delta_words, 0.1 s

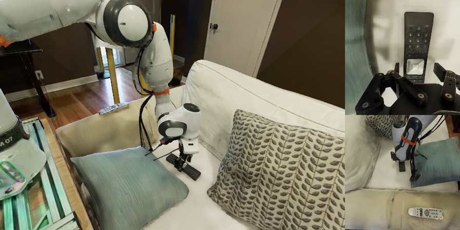R 92 681 562, 0 100 0, 63 0 77, 72. Camera 843, 3 56 83, 100 -5 0

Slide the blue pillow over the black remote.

R left 8 up 62 near 4 ccw 2 close 1
